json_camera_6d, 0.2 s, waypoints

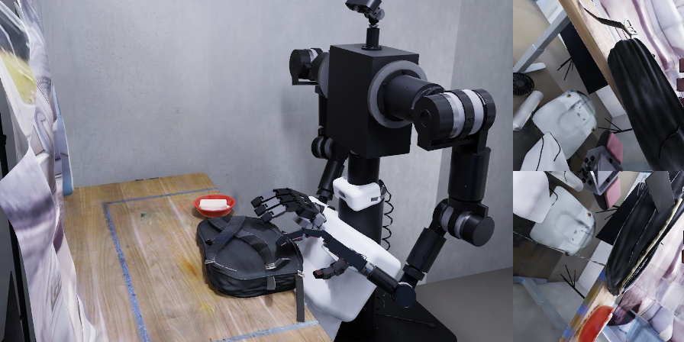R 90 223 2045, -17 64 -75, -92 -38 -11, 116, tips -35 85 167, 62 207 225, 58 235 200, 59 255 168. L 168 319 1784, -59 8 80, 80 22 56, 116, tips -31 -93 163, 52 -216 211, 46 -242 185, 45 -260 153. Camera 915, 0 -94 -34
{"right": {"position": [0.090, 0.223, 2.045], "rotation": [0.354, -0.669, -0.653, -0.919, -0.378, -0.112], "gripper": 0.116, "thumb": [-0.035, 0.085, 0.167], "index": [0.062, 0.207, 0.225], "middle": [0.058, 0.235, 0.200], "ring": [0.059, 0.255, 0.168]}, "left": {"position": [0.168, 0.319, 1.784], "rotation": [0.128, -0.973, 0.194, 0.797, 0.217, 0.564], "gripper": 0.116, "thumb": [-0.031, -0.093, 0.163], "index": [0.052, -0.216, 0.211], "middle": [0.046, -0.242, 0.185], "ring": [0.045, -0.260, 0.153]}}

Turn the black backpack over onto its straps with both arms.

{"right": {"position": [0.086, 0.223, 2.045], "rotation": [0.354, -0.669, -0.654, -0.920, -0.377, -0.112], "gripper": 0.115, "thumb": [-0.034, 0.085, 0.167], "index": [0.062, 0.207, 0.225], "middle": [0.058, 0.235, 0.200], "ring": [0.059, 0.255, 0.168]}, "left": {"position": [0.164, 0.319, 1.784], "rotation": [0.126, -0.973, 0.195, 0.798, 0.216, 0.563], "gripper": 0.116, "thumb": [-0.031, -0.093, 0.163], "index": [0.052, -0.216, 0.211], "middle": [0.046, -0.242, 0.185], "ring": [0.045, -0.260, 0.153]}}
